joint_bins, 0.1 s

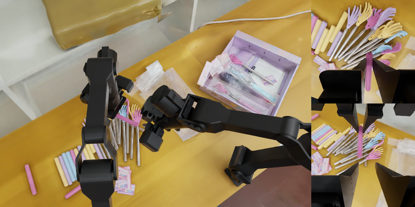R joints 31 67 41 -24 0 -1, 275 -68 120, 56 33 -76, 51 -86 1, 32. L joints -32 129 120 -83 0 -62, 365 5 99, -3 3 -100, 50 -86 -4, 9. Camera -25 108 917, 38 -25 -89, -56 -83 0

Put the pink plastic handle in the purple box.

128 128 128 128 128 128 99 126 129 129 128 128 126 0
